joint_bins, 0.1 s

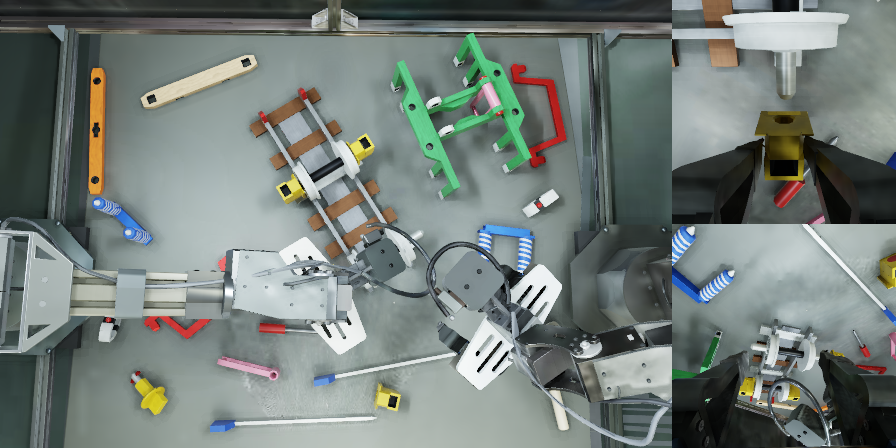R joints 17 -20 38 -24 59 70, -20 -169 153, 25 32 -91, -76 65 2, 67. L joints -1 25 -2 0 68 -34, -13 22 61, 0 2 -100, -85 -53 -1, 24. Camera -4 0 845, 13 -1 -99, 1 -100 1

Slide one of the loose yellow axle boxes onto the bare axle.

128 128 128 128 128 128 255 128 128 128 128 128 128 0
